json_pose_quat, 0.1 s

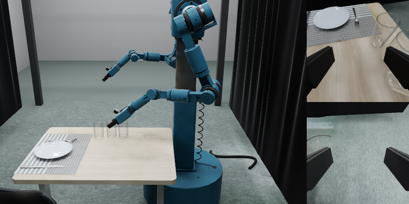R 587 -416 199, 73 -2 -68, -4 -100 -1, 72. L 432 312 141, 76 -14 -64, -20 -98 -2, 72. Base. Camera 167 1964 875, 2 -94 -34, -100 -2 0
{"right": {"position": [0.587, -0.416, 0.199], "rotation": [0.002, 0.916, -0.020, 0.401], "gripper": 0.072}, "left": {"position": [0.432, 0.312, 0.141], "rotation": [0.032, 0.899, -0.097, 0.425], "gripper": 0.072}, "base": [0.000, 0.000, 0.000]}

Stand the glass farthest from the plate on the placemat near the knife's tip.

{"left": {"position": [0.367, 0.254, 0.146], "rotation": [0.062, 0.890, -0.139, 0.430]}}
